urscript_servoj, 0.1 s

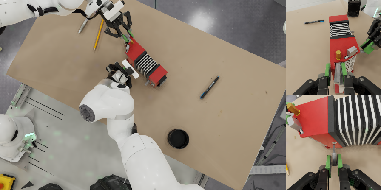R joints 45 14 6 -121 -69 142 135, 470 39 73, 68 -3 -73, -33 -91 -26, 11. L joints 33 51 -58 -92 -23 115 107, 596 84 116, -32 -82 -47, -93 37 0, 20. Camera 275 -137 1181, 11 6 -99, 43 -90 0
servoj([0.7880, 0.2360, 0.1020, -2.1206, -1.2008, 2.4794, 2.3516]) # right
rq_move(222) # right
servoj([0.5736, 0.8915, -1.0152, -1.5977, -0.3957, 2.0044, 1.8683]) # left
rq_move(192) # left

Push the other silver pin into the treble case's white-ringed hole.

servoj([0.7821, 0.2344, 0.0984, -2.1208, -1.2000, 2.4864, 2.3411]) # right
rq_move(254) # right
rq_move(255) # left
